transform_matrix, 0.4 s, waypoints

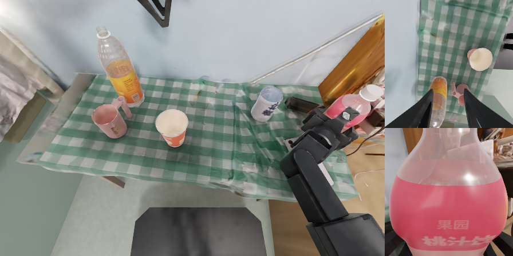R 502 -411 83, 63 -77 -12, -77 -64 1, 75. L 604 84 329, 2 -14 -99, -100 -6 -1, 41. Base. Camera 220 23 521, 50 0 -87, 0 -100 0
right matrix: 0.083 -0.772 0.630 0.502 -0.081 -0.635 -0.768 -0.411 0.993 0.012 -0.116 0.083; gripper: 0.075
left matrix: 0.060 -0.998 0.016 0.604 -0.988 -0.062 -0.141 0.084 0.142 -0.008 -0.990 0.329; gripper: 0.041
base: 0.000 0.000 0.000

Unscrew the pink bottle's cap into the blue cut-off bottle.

right matrix: 0.113 -0.763 0.637 0.496 -0.084 -0.646 -0.759 -0.405 0.990 0.032 -0.137 0.111; gripper: 0.035
